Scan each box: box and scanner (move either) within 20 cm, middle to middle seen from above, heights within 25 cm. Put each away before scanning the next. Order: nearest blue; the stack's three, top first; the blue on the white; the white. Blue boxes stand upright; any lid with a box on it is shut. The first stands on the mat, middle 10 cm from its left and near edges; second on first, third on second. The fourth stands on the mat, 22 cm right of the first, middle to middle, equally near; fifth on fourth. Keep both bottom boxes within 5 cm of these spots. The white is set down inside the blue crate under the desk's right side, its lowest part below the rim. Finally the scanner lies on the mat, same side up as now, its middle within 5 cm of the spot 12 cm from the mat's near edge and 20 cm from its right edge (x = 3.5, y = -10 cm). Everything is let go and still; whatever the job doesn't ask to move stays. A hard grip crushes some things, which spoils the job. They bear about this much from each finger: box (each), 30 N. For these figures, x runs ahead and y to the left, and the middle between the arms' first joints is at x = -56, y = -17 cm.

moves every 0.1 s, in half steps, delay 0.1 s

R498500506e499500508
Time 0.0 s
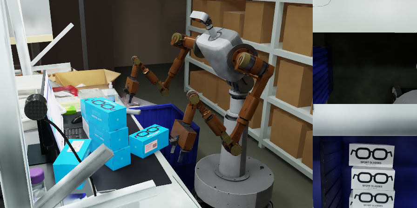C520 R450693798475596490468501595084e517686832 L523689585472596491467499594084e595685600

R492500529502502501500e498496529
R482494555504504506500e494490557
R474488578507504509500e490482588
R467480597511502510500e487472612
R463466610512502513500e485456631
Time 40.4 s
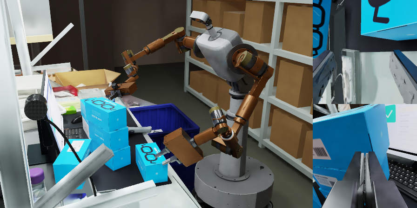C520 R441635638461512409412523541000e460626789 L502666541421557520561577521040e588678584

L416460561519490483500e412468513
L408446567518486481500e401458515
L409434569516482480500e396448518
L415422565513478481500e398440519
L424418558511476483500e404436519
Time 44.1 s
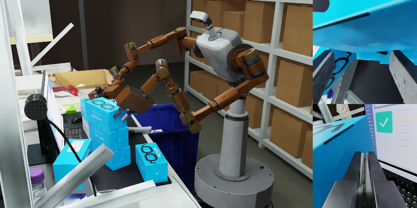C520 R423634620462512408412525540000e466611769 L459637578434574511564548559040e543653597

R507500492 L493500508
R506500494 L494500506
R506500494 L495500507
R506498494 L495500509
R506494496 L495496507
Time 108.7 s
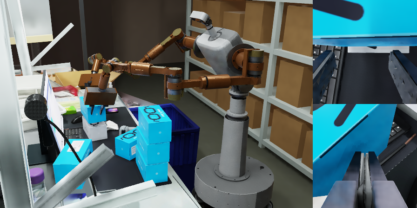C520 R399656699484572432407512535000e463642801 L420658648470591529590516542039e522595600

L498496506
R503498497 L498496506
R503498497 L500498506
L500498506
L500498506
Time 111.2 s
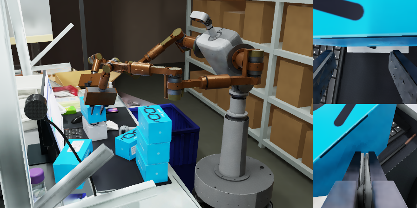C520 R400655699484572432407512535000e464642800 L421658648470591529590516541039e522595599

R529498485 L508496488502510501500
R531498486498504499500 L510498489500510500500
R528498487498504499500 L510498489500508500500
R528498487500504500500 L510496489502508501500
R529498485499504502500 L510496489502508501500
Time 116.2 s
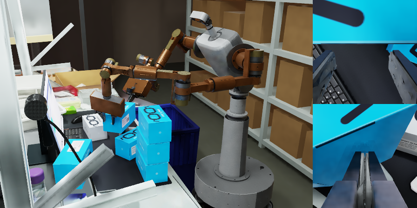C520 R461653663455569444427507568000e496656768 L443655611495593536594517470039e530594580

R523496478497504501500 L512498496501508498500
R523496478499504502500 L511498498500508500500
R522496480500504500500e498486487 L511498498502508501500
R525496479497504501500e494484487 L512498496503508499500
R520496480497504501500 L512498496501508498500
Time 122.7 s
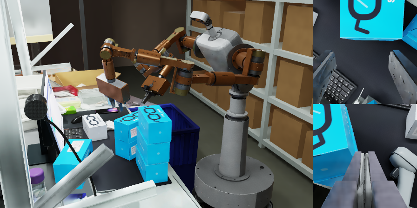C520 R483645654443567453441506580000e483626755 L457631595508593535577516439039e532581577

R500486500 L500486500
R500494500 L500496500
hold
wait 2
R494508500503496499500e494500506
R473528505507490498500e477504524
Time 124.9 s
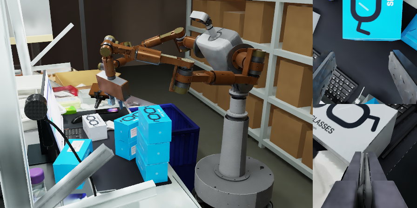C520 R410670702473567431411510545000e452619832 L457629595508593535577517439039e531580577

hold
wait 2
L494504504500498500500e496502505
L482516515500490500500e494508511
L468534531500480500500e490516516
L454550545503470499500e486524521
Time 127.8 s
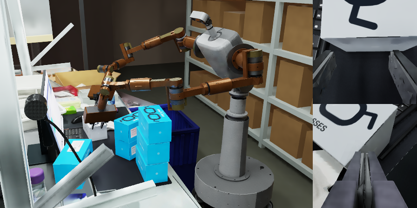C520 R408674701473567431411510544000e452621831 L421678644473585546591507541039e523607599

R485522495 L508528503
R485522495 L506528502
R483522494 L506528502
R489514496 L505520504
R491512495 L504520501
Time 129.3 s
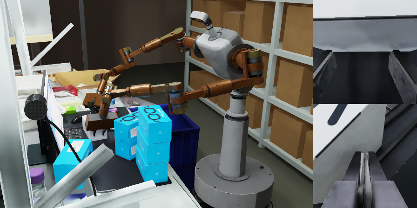C520 R400685695473568432411510545000e454627822 L422689646473585544590507542039e523613603

R505492493 L497492508
R503484497 L498486506
R503476497 L499478504
R501472498 L499470504
R501478496 L499478504
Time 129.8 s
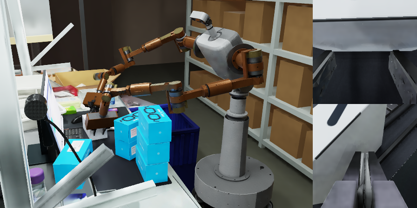C520 R401683695473569433412510546000e454625821 L422687646473586543591507542039e523611603

R501478496 L499478504
R503474497 L499472504
R501468496 L499468504
R501476498 L498476506
R503488499 L497488503
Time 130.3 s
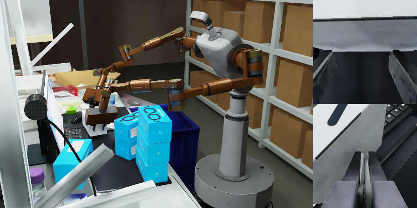C520 R401677695473569433412509546000e453622822 L422681646473586543591507542039e523608600

R503496497 L499496504
R503498497 L499496504
L498498506
R503498497 L498498506
R501498496 L499496504
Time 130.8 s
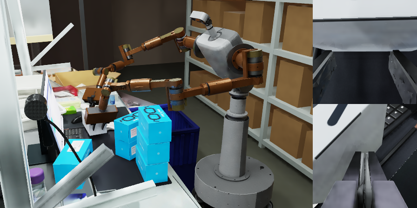C520 R401676695473569433412509546000e452622822 L422680646473586543591507542039e523607600

L501496504
R503498497 L501498504
R503498497 L499498504
R503498497 L498498506
L498498506
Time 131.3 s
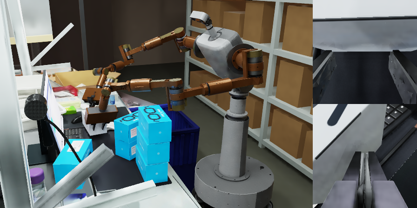C520 R401676695472569433412510546000e452622822 L422680646473586543591507542039e523607599

R501498498 L499496504
R501498496 L499496504
R503496497 L498498506
R511494506 L506492513
R516490514 L512486521
R517486517 L513482522
R517486517498498499500 L513482522
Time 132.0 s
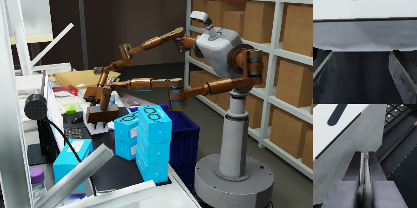C520 R403675698472569433412510546000e452621825 L424679648474586543591507542039e524606597

R517488517 L513482522502502501500
R517488519497498501500 L513482522
R517488517 L513482522
R512492513 L510486519
R515492512 L510486519
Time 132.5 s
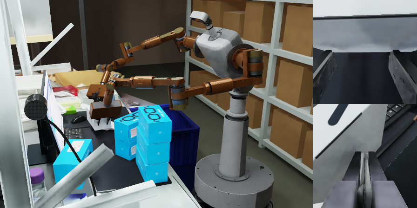C520 R407672702473568432411510545000e452620832 L428675653474586544591506541039e525604593

R520490516497498501500 L513484522501502503500
R519490518 L513484522
R519490518 L515484524
R519490518498496499500 L515482524
R519490518 L515482524
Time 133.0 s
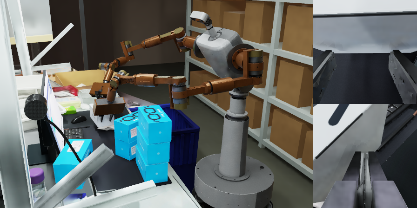C520 R411671707473567431411510544000e452618838 L432672658474586544591507541039e526602590

R519492518 L513484524504502501500
R518490515497498501500 L512486521
R518492515 L513486522
R519492518 L515484522
R519492518497498501500 L515484524
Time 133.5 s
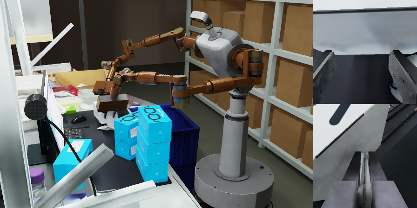C520 R415669712474567430410510542000e453616845 L436669663474586545591506540039e526600587

R519492518 L515486524
R521494518497498501500 L515486524502502501500
R521492518 L517486525
R521492518497496501500 L517486525
R519492518 L515484524
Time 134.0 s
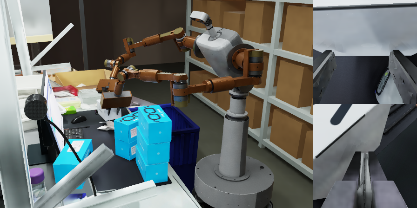C520 R420668718475565429409510541000e454614851 L440666668475586545592506539039e527598586

R512496508 L507488515
R514496509 L507490517
R518494515497498501500 L513490524501502503500
R521494518 L517488525
R521496518497496501500 L517488525
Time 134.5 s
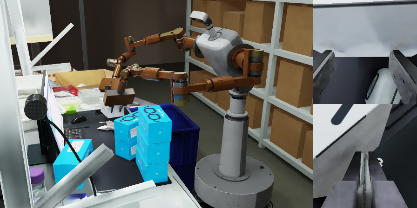C520 R424667722475565428409509540000e455613857 L444664672475586545592506539039e527596586

R521494518 L515488524
R521494518496498501500 L514488526502502501500
R522494516 L516486527
R521496518497498501500 L517488525
R515496512 L510490519
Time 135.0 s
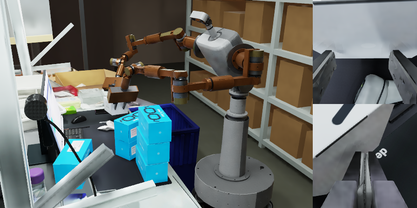C520 R429667727476563426408509538000e458611863 L448662678475586546592506538039e527594586

R515498512 L510492520504502501500
R519498513497496501500 L513490524
R522498516 L517490525
R521496518 L516490527
R521496518496498501500 L516490527
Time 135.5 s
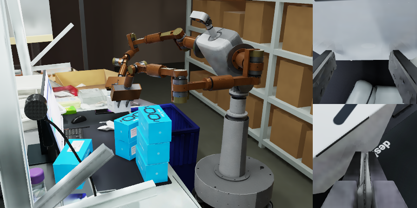C520 R433667732477563426407509536000e460608869 L453660683476585547593506537039e526593586

R521498518 L516490527501502503500
R523498519497496501500 L516490527
R523498519 L516490527
R515498512 L510492520
R516498510497498501500 L510494520502502501500
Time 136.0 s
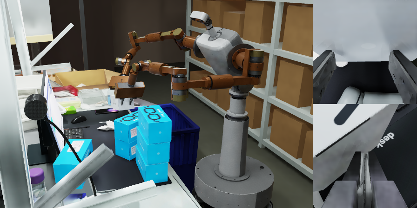C520 R438667737478562424406508534000e462605875 L457659688475585547593507536039e526591588

R519498513e507478517 L513494524
R521500518496496501500e508476520 L516494527
R519496518495496502500 L516494527
R521500518 L516494527504502501500
R522500516497498501500 L518492528
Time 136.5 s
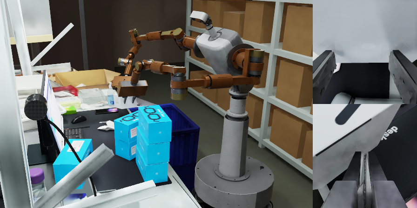C520 R442668742479560423406508532000e464602879 L461658693476585547593507535039e525590589

R521500518 L516492527
R520500516497496501500 L514494526
R520500516 L514496526
R520502516496498501500 L516498527
R520502516496498501500 L516498527503502499500
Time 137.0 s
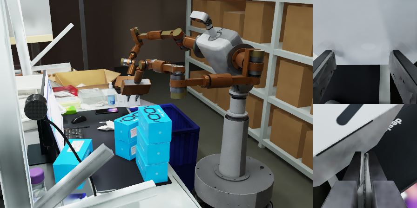C520 R447670748480559422405507531000e467599884 L465658699476584548593507535039e524590591

R521504518497496501500e508478513 L516496527
R521502518e507476511 L515496529
R518500515495496502500 L515498529
R520500516495496502500 L516498527
R520502516 L515496524504502501500
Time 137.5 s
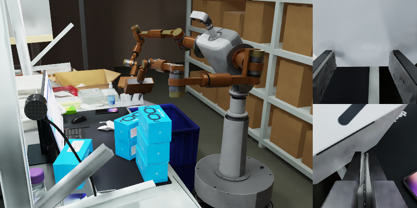C520 R452672753481558421404507528000e470595887 L469658705477584548594506534039e523589594

R520504516 L514498526
R520504516496498501500 L514500526
R520506516 L516502527
R520506516496496501500 L516502527
R519506518 L514502526
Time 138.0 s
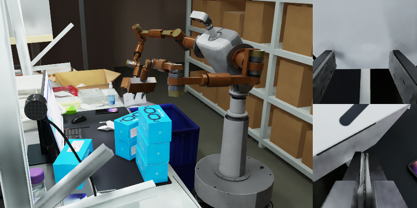C520 R456675758482557420404507526000e473593891 L473658711477584550594506533039e522589597

R517504517 L514502526502502501500
R520504516497498501500 L516502527
R522506516497496503500 L516500527
R514502507 L508498518
R513502507 L508502518
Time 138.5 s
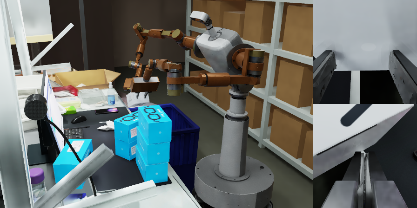C520 R461678764483556419403505524000e475591894 L478659717478584550594506532039e521590601

R515506512496498501500 L511504523502502501500
R519510518 L512506526
R520510516496496501500 L514506526
R520510516 L514506526
R520510516 L514506526502502501500
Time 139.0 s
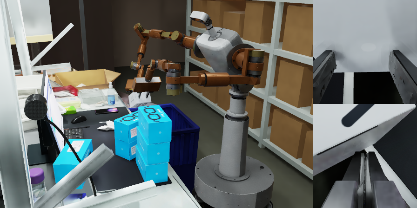C520 R464680768484554418403505522000e477590896 L480661721478583550595506532039e520590604

R520510516497498501500 L514506526
R522510516 L514506526
R516504510 L510504519
R514506509496500501500 L510504519503502499500
R515510512 L509508522
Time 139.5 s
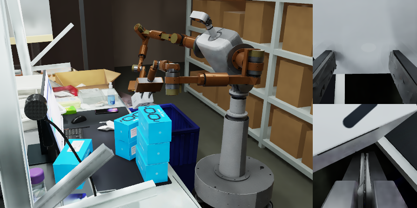C520 R468684772486554417402505520000e479590897 L483662726478583551595506531039e519591608

R516512514496498501500 L512510526
R514510514 L512510526
R514510514497498501500 L512510526
R514510514497496501500 L512510526
R516512514 L512510526502502501500
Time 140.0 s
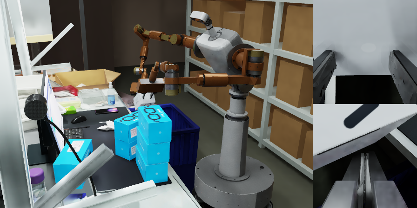C520 R471688777486553416402505519000e479590898 L486665732479583551595506530039e519593612

R515510512496498501500 L511510523
R515510512 L511510523
R513512511495498502500 L511512523
R513514511 L511514523503500499500
R512514513497498501500 L509514522
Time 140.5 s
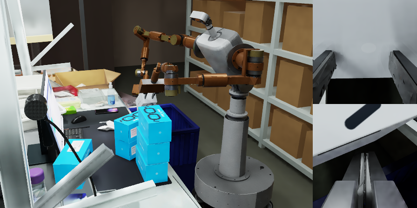C520 R474693782487551415402504517000e480591898 L489667738479582553595506529039e518596617

R514514514497496501500 L509514522
R513512511 L511514523
R513512511496498501500e493504491 L511514523502502501500
R512514513e493506491 L509514522
R506504500 L507510515
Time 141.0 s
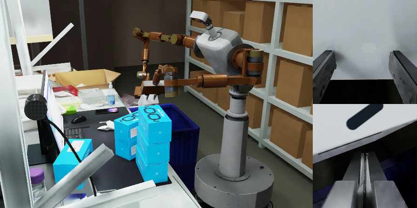C520 R478698787489550414401504515000e479592898 L491671743479582554596506528039e518599621

R505506504496498501500 L507510515
R509512510 L506514519
R511516510 L507518522
R511516510497498501500 L508518520
R511516510 L510518520503502499500
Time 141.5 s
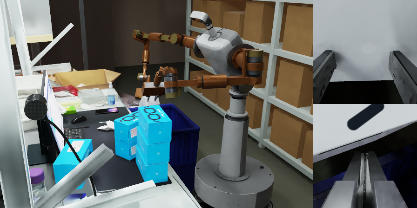C520 R480703790489549414401503514000e479595897 L493675748479582554596506528039e518602626

R509516510496498501500 L509516522
R511516510 L507516522
R511516510497498501500 L508518520
R509516510 L508518520
R507516509496498501500 L506518519
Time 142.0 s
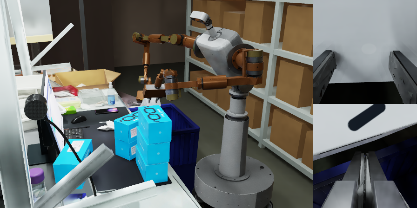C520 R482709794490549413401502513000e479599897 L495680752480581555596505527039e519605630

R507518509 L506520519
R510518508496498501500 L506520519
R509518510 L506520519
R507518509497498501500 L506520519
R507518509 L504520518
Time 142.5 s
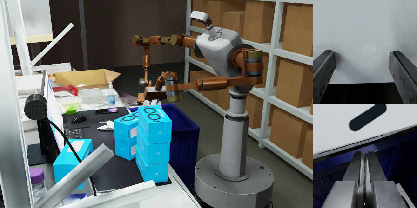C520 R483715798491548413401501511000e479603896 L496685757480581555596505527039e520609634

R508514507 L505518517503502499500
R508514507496498501500 L505518517
R506516506 L503520516
R506520506e495520490 L505522517
R506520506497498501500e495520490 L505522517
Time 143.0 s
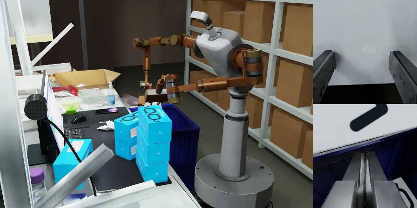C520 R485721802492547412400501510000e480608896 L497690761481581556596504526039e521613638

R504518506 L505522517
R504518508 L503522516
R506518508496498501500 L504522518
R506518506 L504522518
R506512502 L502514511
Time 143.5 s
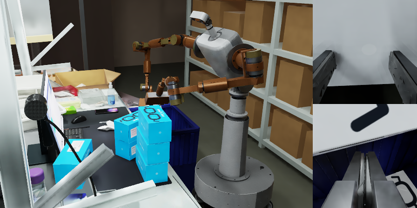C520 R485727805493546412400500508000e480613894 L497696765481581556596504526039e522617643

R506512502 L500514511
R504516506 L502520513
R504520506 L503524516
R504518506496498501500 L503524516
R504518506 L503522516
